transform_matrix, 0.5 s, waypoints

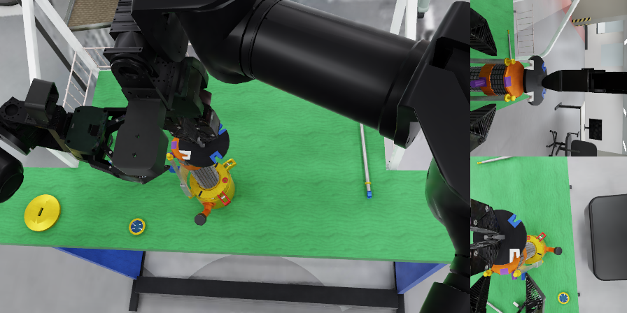R 439 -19 277, 1 -1 -100, 4 100 -1, 6. L 442 37 218, -5 -97 -25, -100 5 0, 66. Camera 160 -200 874, 38 19 -91, 10 -98 -16
right matrix: -0.999 0.036 0.007 0.439 0.036 0.999 -0.009 -0.019 -0.007 -0.009 -1.000 0.277; gripper: 0.006
left matrix: -0.011 -0.999 -0.046 0.442 -0.250 0.048 -0.967 0.037 0.968 0.001 -0.250 0.218; gripper: 0.066

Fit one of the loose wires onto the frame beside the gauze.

right matrix: -0.999 0.047 0.004 0.439 0.047 0.999 -0.005 -0.019 -0.004 -0.005 -1.000 0.277; gripper: 0.000
left matrix: -0.011 -0.999 -0.041 0.442 -0.259 0.042 -0.965 0.037 0.966 0.000 -0.259 0.218; gripper: 0.016
